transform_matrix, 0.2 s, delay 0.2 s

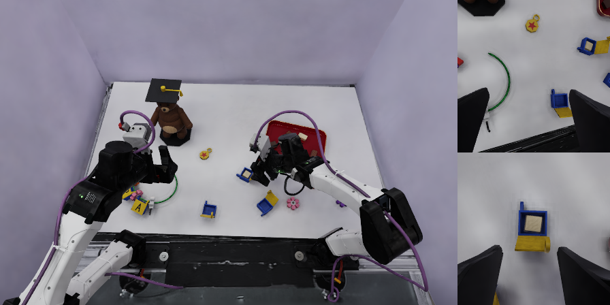R 272 -90 95, 37 69 -62, 88 -47 0, 56. L 208 205 251, 77 -32 -54, -22 -94 24, 87. Camera -172 12 949, 52 0 -86, -1 -100 0
right matrix: 0.292 0.882 0.371 0.272 0.552 -0.472 0.687 -0.090 0.781 0.004 -0.625 0.095; gripper: 0.056
left matrix: 0.592 -0.224 0.774 0.208 0.068 -0.944 -0.324 0.205 0.803 0.244 -0.543 0.251; gripper: 0.087

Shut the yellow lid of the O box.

right matrix: 0.295 0.880 0.371 0.274 0.553 -0.474 0.685 -0.091 0.779 0.004 -0.627 0.069; gripper: 0.057
left matrix: 0.591 -0.224 0.775 0.208 0.068 -0.944 -0.324 0.205 0.804 0.244 -0.543 0.251
